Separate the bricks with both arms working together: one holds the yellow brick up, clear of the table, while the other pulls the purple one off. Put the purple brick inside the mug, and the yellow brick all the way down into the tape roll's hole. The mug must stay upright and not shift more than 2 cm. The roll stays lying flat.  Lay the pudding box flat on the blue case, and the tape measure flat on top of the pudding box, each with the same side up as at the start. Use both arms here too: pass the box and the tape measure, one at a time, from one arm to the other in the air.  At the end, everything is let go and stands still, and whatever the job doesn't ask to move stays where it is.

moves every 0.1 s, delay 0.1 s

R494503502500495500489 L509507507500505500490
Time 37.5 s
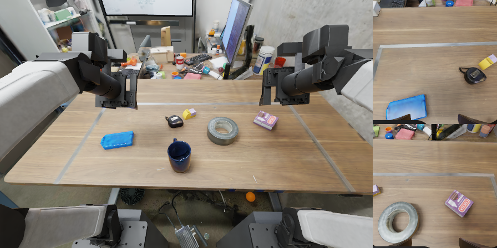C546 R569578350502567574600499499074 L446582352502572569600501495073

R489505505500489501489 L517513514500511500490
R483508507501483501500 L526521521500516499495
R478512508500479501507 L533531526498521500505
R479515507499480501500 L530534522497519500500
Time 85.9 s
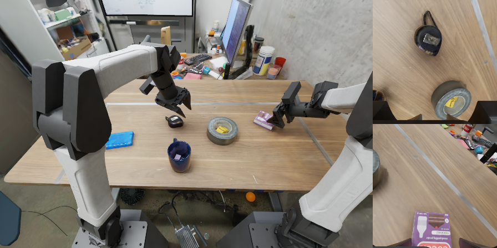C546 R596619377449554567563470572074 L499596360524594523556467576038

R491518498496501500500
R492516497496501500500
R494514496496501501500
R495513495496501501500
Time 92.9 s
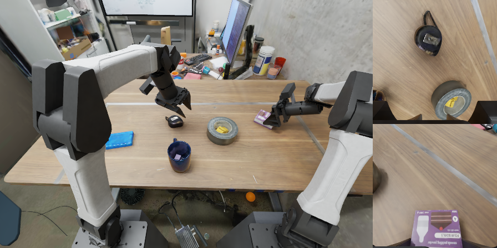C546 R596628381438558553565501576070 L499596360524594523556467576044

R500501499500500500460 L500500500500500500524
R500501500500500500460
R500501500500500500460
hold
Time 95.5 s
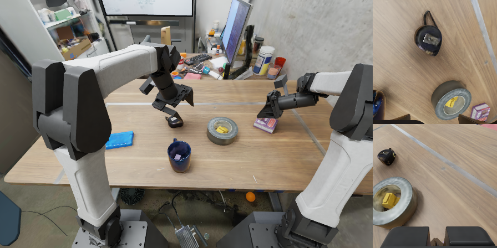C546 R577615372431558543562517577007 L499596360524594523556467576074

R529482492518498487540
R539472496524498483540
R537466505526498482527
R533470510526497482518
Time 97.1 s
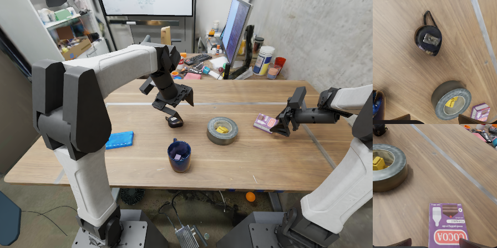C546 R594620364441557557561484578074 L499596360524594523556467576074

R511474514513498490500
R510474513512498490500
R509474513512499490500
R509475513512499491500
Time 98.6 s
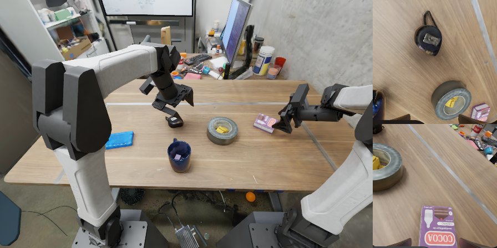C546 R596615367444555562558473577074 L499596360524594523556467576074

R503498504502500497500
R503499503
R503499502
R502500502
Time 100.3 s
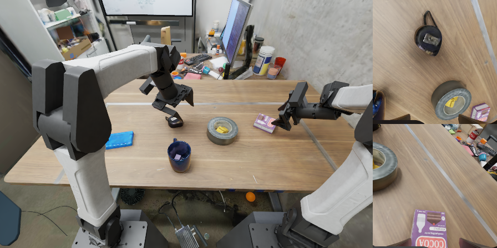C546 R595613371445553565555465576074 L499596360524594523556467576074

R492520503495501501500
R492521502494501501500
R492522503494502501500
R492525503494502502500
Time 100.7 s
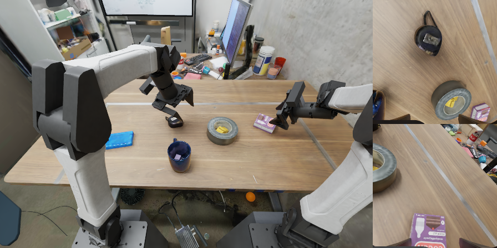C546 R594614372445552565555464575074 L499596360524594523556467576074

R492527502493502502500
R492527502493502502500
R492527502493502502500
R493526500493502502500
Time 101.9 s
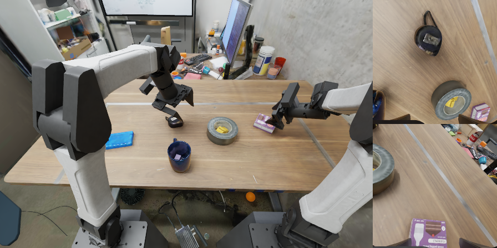C546 R592616374445552566555463575074 L499596360524594523556467576074

R497522496493501502500
R497522496493501502500
R496522496493501502500
R496522496493501502500
R497522496493501502500
R496522496493501502500
R497522496493501502500
R496522496493501502500
R497522496493501502500
R497522496493501502500
R496522496493501502500
R497522496493501502500
R497522496493501502500
R497522496493501502500
R497522496493501502500
R497522496493501502500
R497519496493501502500
R497512497495501501500
R497505498497501501500
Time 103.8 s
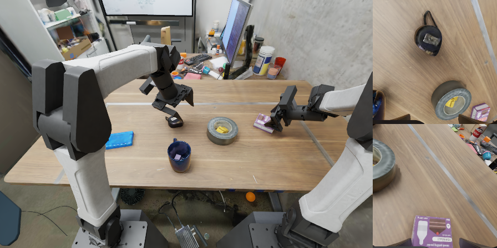C546 R592620374445554563555467576074 L499596360524594523556467576074

R497502498
R498502498
R498502498
R498502498
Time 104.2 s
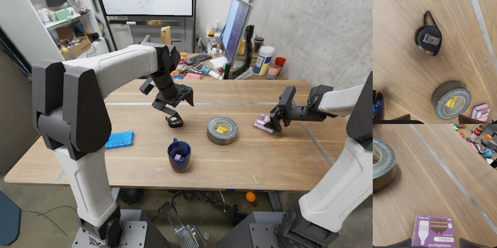C546 R591621374445555563556468576074 L499596360524594523556467576074

R498502498
R498502499
R498501499
R498501499
R498501499
R498501499
R498501499
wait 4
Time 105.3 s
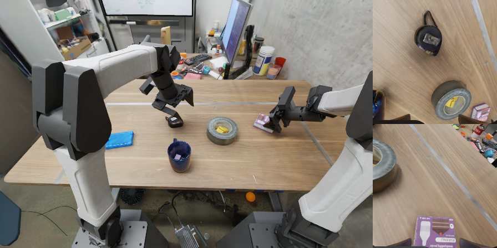C546 R591621373445555563556469577074 L499596360524594523556467576074

hold
R500502499499500500500
R501504498498501501500
R501506497497501501500
R501508496497501502500
R501507496497501502500
R501507496497501502500
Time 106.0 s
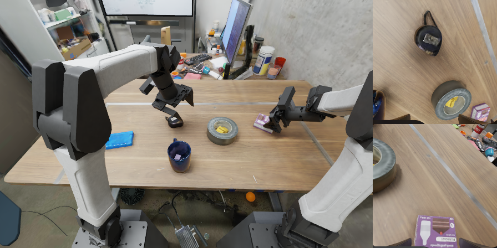C546 R591622373445555563557470577074 L499596360524594523556467576074

R501505497
R501504497
R501504497
R501504497
R501504497
R501504497
R501504497
R500503498
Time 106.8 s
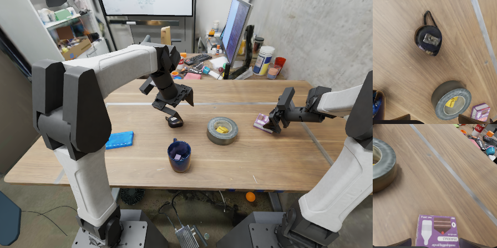C546 R591623373445556562557471577074 L499596360524594523556467576074

R499502498
hold
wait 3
R501500501
R503500503
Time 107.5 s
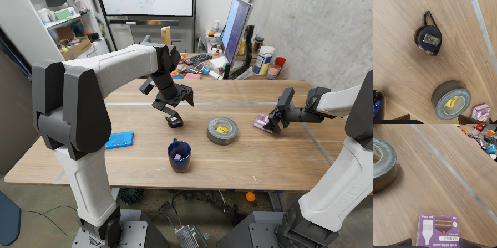C546 R591623372445556562557472577074 L499596360524594523556467576074

R505500506
R506497509499500501500
R508493512499500502500
R509489513498500503500
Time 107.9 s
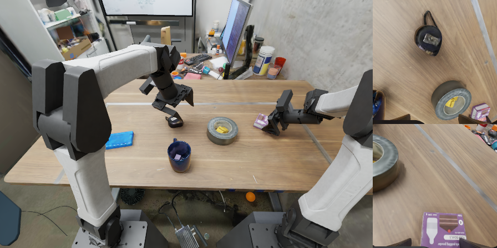C546 R590626372443557559558477578074 L499596360524594523556467576074

R509491511496500504500
R507492508493500506500
R506494507493500507500
R505495505492500508500
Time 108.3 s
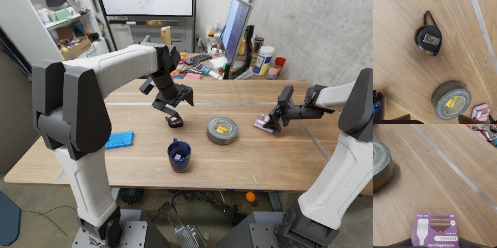C546 R592625375442559556559484579074 L499596360524594523556467576074

R504496504493500508500
R504496505493500508500
R503497504495500507500
R502498504497499506500
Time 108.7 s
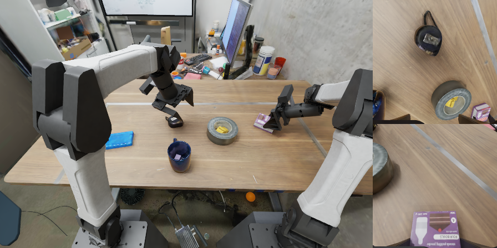C546 R593628375437561548560498580074 L499596360524594523556467576074

R502497504499499505500
R501496504502499504500
R500496505504499503500
R500495505504499502500
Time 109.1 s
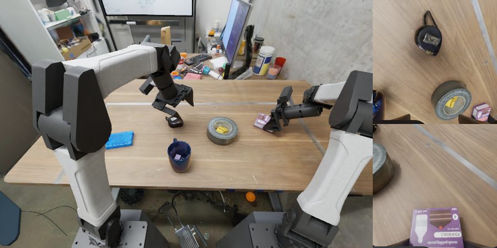C546 R593630375436561546560503580074 L499596360524594523556467576074

R500496505504499502500
R500498505504499502500
R500498505504499502500
R501497505504499502500
R501497505504499502500
R501497505504499502500
R501497505504499502500
R501497505504499502500
R501497505504499501500
R501496505504499500500
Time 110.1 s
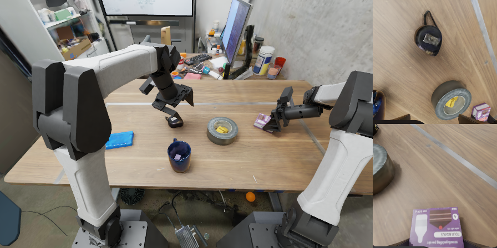C546 R593630374435560546560505580074 L499596360524594523556467576074

R501496505504499499500
R501496505504499499500
R501496505504499499500
R501496505503499499500
R501497505503499499500
R501497505503499499500
R501496505503499499500
R502496505503500499500
R502496505503500499500
R502497505503500499500
R502497505503499499500
R502497505503499499500
R502497504503500499500
R502496504503500498500
R502496504503500498500
R502496504503500498500
R502496504503500498500
R502496504503500498460
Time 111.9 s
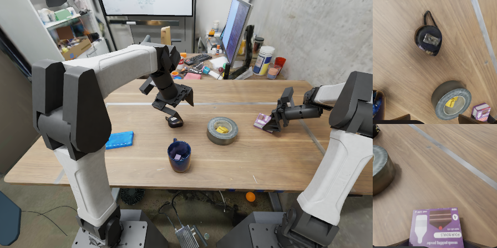C546 R593630375434559547560505580074 L499596360524594523556467576074

R501496503502500499460
R501496503502500499460
R501497503502500499460
R501496503502500499460
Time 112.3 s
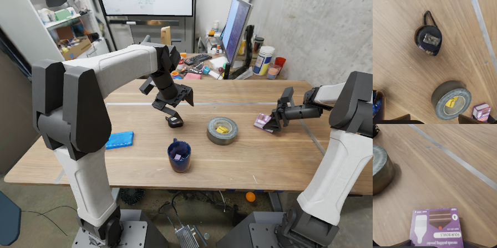C546 R593630375434559547560504580067 L499596360524594523556467576074

R501497503
R501496503
R501497503
R501497503
R501496503
R501497503
R501496503
R501496503
R501497503
R501497503
R501496503
R501497503
R501496503
R501497503
R501496503
R501497503
R501497503
R501497503
R501497503
R501497503
R501497503
R501497503
R501497502
R501497502
R501497502
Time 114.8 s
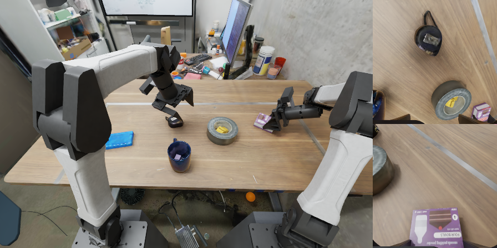C546 R593630375434558547560504580067 L499596360524594523556467576074

R501487502
R501477502
R501467501
R501458501
R500460501
R500465500
R499472498
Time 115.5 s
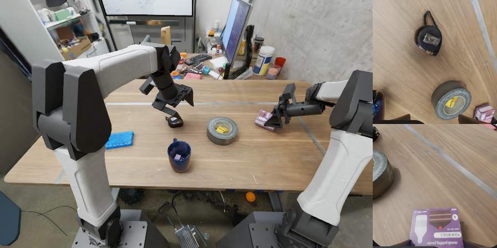C546 R594626376434558548560503580067 L499596360524594523556467576074

R498478497
R499479498
R499479498
R499479499
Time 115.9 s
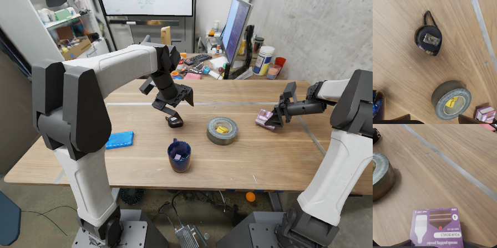C546 R594625376434558548560503580067 L499596360524594523556467576074

R499479499
R499479499
R499479499
R499479499
R499479499
R500480500
R500484500
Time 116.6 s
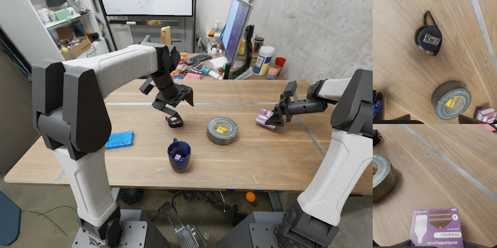C546 R593623376434558548560503580067 L499596360524594523556467576074

R500492500
R499500498
R499503498
R499503498
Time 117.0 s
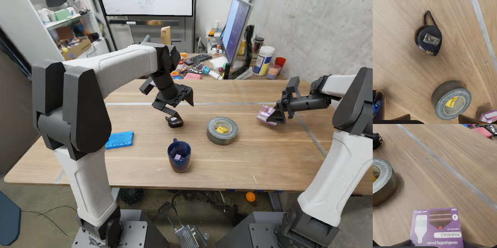C546 R594619376435558549560501580067 L499596360524594523556467576074

R499503499
R500503499
R500503499
R500503499
R499503499
R500503499
R500503499
R487496497499500499490
R473489495
R476490494
R468489495500500498490
R468492497
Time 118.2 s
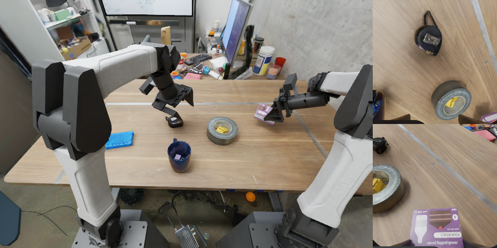C546 R587614375434558548559500581067 L499596360524594523556467576074

R465496494499503498490
R461495495499503498490
R461494497499503498490
R462494499500504498490
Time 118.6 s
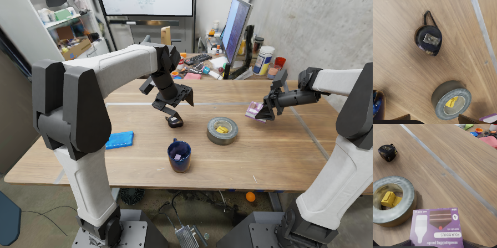C546 R575609372435559547558499581067 L499596360524594523556467576074

R463497500500505498490
R462501498499505498490
R462502499499505498490
R462504499499505498490
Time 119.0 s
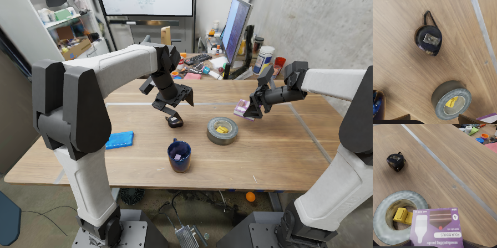C546 R560605370435560547557497582067 L499596360524594523556467576074

R462505498500505498490
R463506498500506499490
R462508497500506499490
R462509497500506499490
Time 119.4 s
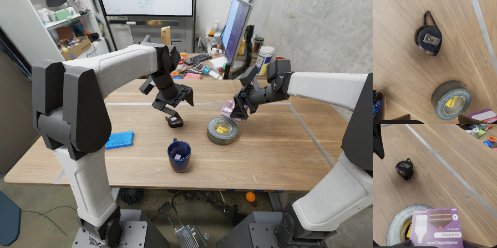C546 R546604368436561547557497582067 L499596360524594523556467576074

R463510497501506499490
R463511496501506500490
R463512495501506500490
R463511495502506500490
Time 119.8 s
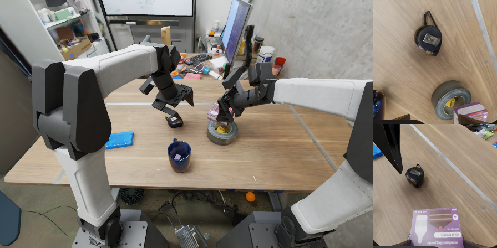C546 R532605364436561546556496582067 L499596360524594523556467576074

R463512495502506500490
R465511495502506501490
R470511497502506501490
R477510499502506501490
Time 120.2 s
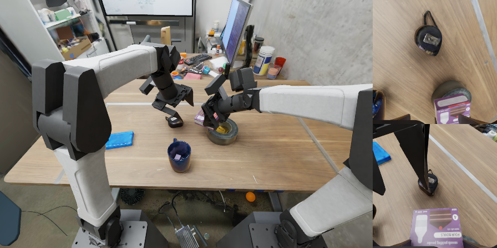C546 R519607360436562546556496583067 L499596360524594523556467576074

R482509501502506501490
R486510502502506500490
R488511502501505500490
R490512501501504500490
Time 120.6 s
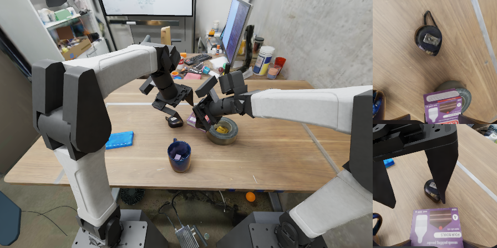C546 R511607358436560548557495582067 L499596360524594523556467576074

R492513501500504500490
R492515501500504500490
R492515501500504500490
R492516500499503500490
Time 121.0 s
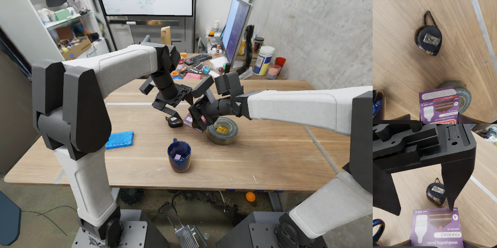C546 R509607358436559549558494581067 L499596360524594523556467576074

R494517501499503499490
R497517502499503499490
R499517502499503499490
R499517502499503499490
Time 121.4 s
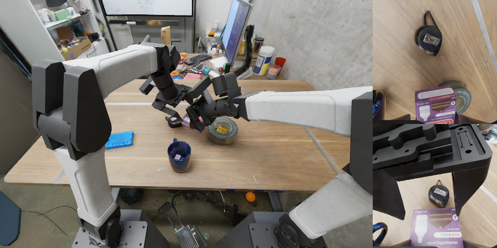C546 R507606357436559550558494581067 L499596360524594523556467576074

R500518502498503499490
R500518502498503499490
R500518502498503499490
R500518502498502499490
R500518502498502499490
R500518502498502499490
R500518502498502499490
R500518502498502499490
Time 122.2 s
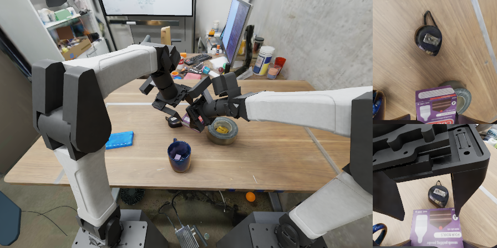C546 R507606358436558550558494581067 L499596360524594523556467576074

R500518501498502499490
R501516500498502498490
R500510499
R499503501
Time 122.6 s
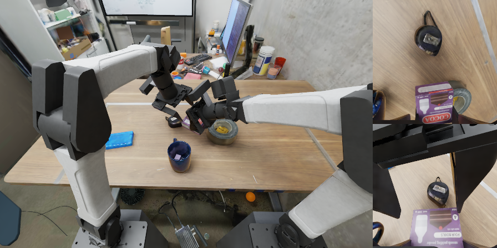C546 R507610358438560550560494580067 L499596360524594523556467576074

R499502501
R499502501
R499502500
R499502500
R499503500
R499502500
R499503500
R499503500
R499503500
R499503500
R499503500 L500503500
R500503500 L501506500
R500503500 L501509500501500499500
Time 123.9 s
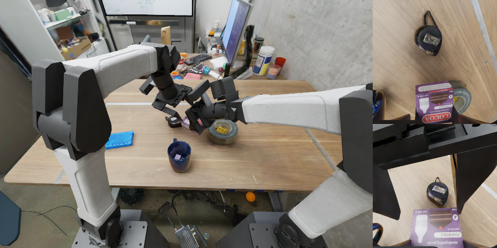C546 R507610358438560551560494580067 L499596360524594523556467576074

L501511501
L502510503
L503505506504501497500
L504504507504501497500
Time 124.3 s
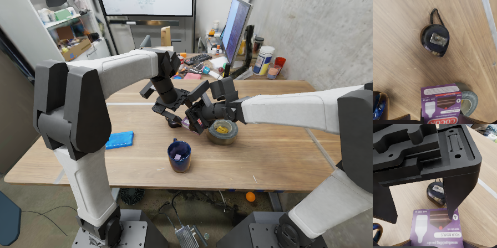C546 R507610358438560551560494580067 L498600358523595520556470577074

L504505506504501497500
L504503506504501497500
L504504506504501497500
L504504505504501497500
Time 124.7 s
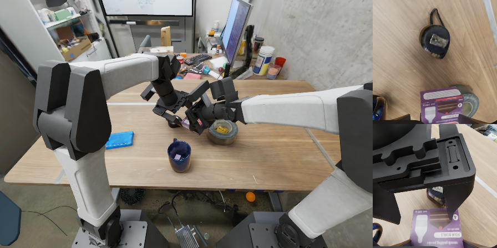C546 R507611358438560551560494580067 L498603359524595521556469577074

L504505505504501496500
L504505505504501496500
L504501506504501497500
L504497506504501497500
